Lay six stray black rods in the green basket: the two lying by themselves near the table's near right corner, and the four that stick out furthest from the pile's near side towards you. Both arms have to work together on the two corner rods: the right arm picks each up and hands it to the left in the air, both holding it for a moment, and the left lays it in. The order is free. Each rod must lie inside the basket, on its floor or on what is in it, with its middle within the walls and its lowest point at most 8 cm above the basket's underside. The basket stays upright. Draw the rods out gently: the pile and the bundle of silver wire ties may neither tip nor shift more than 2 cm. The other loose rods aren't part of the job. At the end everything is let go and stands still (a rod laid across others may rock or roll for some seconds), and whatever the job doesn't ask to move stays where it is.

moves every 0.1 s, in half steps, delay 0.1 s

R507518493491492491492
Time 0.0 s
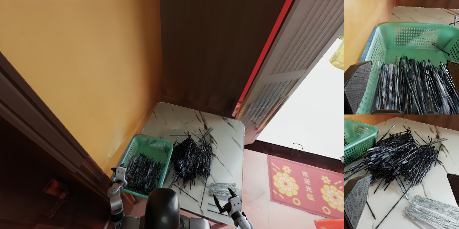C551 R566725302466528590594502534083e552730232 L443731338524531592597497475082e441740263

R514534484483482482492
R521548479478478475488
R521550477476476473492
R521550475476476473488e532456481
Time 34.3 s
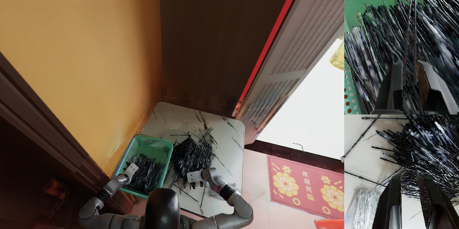C551 R537735323474592529484467593016e572680273 L450751335537573557578509439015e416700271

L494430517522482481506
L495424525523484479511
L487422526525482478510
L485432524522482481505
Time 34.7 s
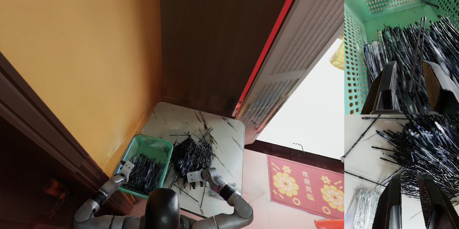C551 R537735323474592529484467593016e572680273 L447740338536563569586507449029e416691267

L488426528523482479510
L486428526523482479510
L479436521520480481505
L486464512512486486500
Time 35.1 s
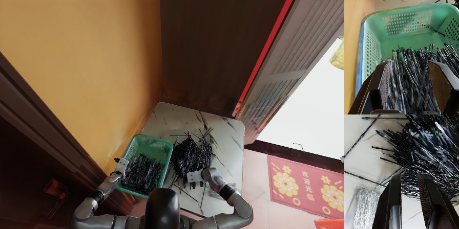C551 R537735323474592529484467593016e572680273 L444728342533549580591505459040e418681267

L485472510509488489510
L485474510509490491510
L483472510509488491505
L485478508507490493500
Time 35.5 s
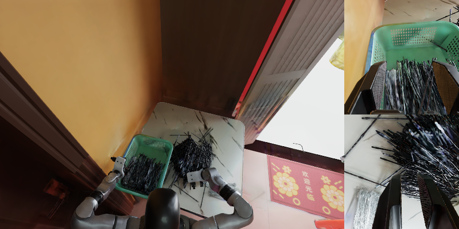C551 R537735323474592529484467593016e572680273 L442722344531541586594501466049e420677267

L485482506505492493500e494506489
L486486504503492495500e492510489
L484500500499492496500
L483512496496492499500
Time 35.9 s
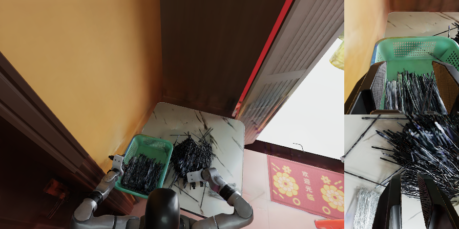C551 R537735323474592529484467593016e572680273 L442717345530535589595499468049e420678265

L486498502500494498500
L489490506504494497500
L491492505
L490496503
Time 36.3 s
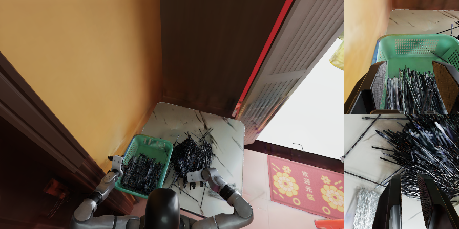C551 R537735323474592529484467593016e572680273 L441717345529536589595498470049e420678265

L492498501
L492498501
L492498501
L494498503
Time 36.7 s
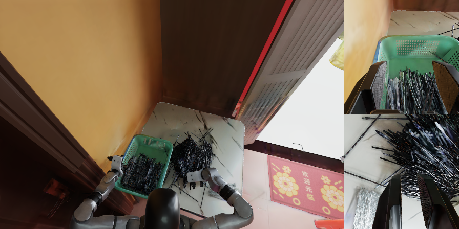C551 R537735323474592529484467593016e572680273 L441717345528535589596498471049e420678265

L494498503
hold
hold
hold
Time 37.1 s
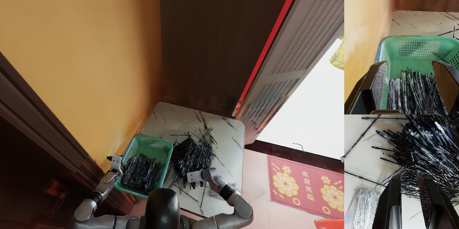C551 R537735323474592529484467593016e572680272 L440717345527535590596498472049e420677265

hold
R502498500e500500500
R508496501502500498500e501498496
R519494503503500494500e503496492
R533494505507500489500e504494487
R545494504506500487500e505494481
R552496499506498485500e507494477
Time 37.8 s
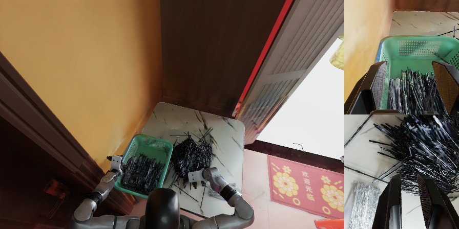C551 R540734324478592531482465592016e572680271 L440717346527535590596498472049e420677265

R560496496506498483500e508496473
R564498493505496481500e508498471
R569502488503496481500e510502468
R568506482503496481500e509506466
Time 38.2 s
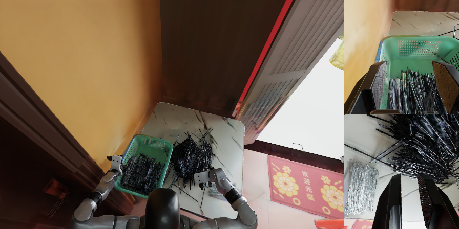C551 R550732324486592536477462590016e573679266 L440717346527535590596498472049e420677265

R568510478501494482500e511512466
R563516473497492482500e512520468
R558528468494490485500e512530470
R552550456486490488500e514540472
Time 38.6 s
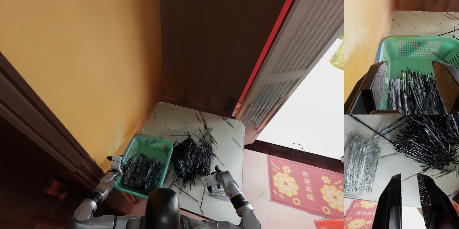C551 R561731322494591540469460586016e575681260 L440717346527535590596498472049e420677265

R542576442476488489500e511546478
R530584439472484490500e510546484
R515580447475478491500e507548491
R502578453477470493500e504548499
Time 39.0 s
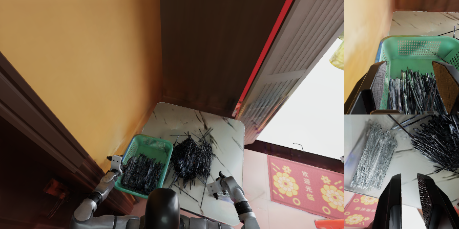C551 R567740316495594534461467586016e577690256 L440717346527535590596498472049e420677265

R489582453475466493500e503550506
R480580456475462493500e500550514
R470578462475458493500e497548521
R467574464475454491500e496544527
